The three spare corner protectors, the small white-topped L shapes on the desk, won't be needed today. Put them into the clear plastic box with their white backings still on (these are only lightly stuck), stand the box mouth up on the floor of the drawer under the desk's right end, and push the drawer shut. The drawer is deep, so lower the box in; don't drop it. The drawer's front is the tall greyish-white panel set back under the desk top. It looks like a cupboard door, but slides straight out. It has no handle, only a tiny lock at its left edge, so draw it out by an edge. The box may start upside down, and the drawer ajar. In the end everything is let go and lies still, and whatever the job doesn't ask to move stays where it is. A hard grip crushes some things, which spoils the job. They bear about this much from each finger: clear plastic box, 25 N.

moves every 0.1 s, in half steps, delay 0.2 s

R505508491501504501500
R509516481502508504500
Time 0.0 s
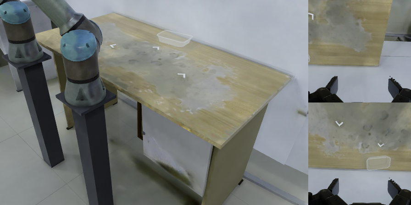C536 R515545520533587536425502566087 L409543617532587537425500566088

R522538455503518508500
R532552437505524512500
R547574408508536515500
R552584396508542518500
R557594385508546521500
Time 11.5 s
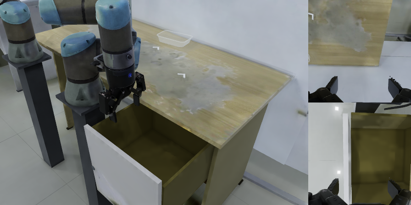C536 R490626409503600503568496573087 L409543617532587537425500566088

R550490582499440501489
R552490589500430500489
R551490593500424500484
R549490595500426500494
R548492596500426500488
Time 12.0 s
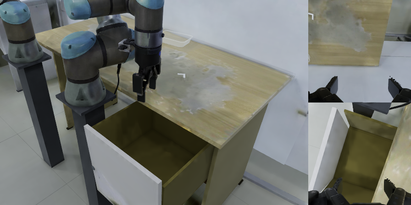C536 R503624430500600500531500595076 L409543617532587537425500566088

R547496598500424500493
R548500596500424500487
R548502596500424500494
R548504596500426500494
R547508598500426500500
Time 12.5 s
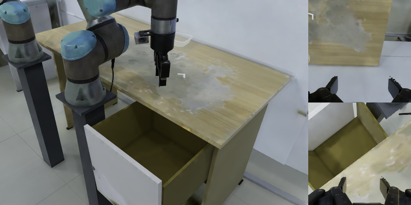C536 R514623452500600500471500596057 L409543617532587537425500566088

R548512599500424500500
R548514599500424500500
R548518599500424500500
R547520598500426500500
R545520594500428500500
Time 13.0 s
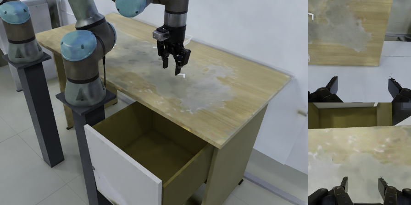C536 R525626475500600500422500562057 L409543617532587537425500566088

R543518590500432500500
R537516576500444500500
R530514562500454500500
R521508540500470500500
R514504526500478500500
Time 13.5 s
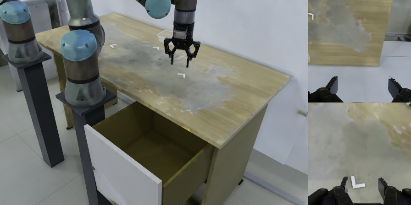C536 R534630494500600500402500517057 L409543617532587537425500566088

R506500511501490499500
R503500505
hold
hold
hold
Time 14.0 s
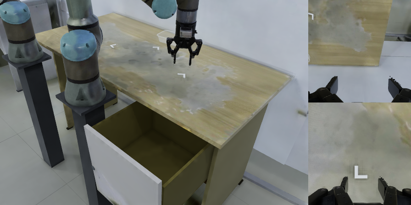C536 R536631497500600500400500508057 L409543617532587537425500566088

R501512501
R501524501
R501544501
R501556501
R501558501
R500552503
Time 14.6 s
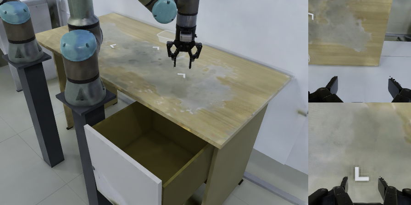C536 R536637497500600500400500508057 L409543617532587537425500566088

R500538503
R499528501
R500514500
R499508501
R500502500499500501460
